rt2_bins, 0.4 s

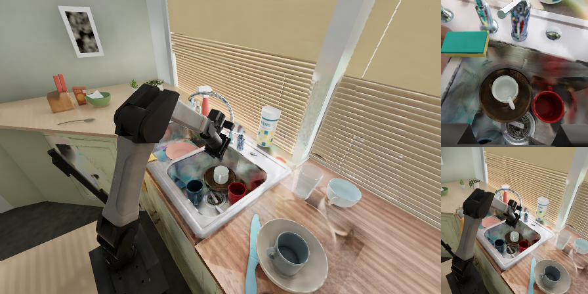R 457 163 80, 57 17 -80, 28 -96 0, 35. Camera 47 -316 611, 53 60 -59, 77 -64 5

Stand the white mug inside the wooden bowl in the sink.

0 122 126 138 128 130 130 137
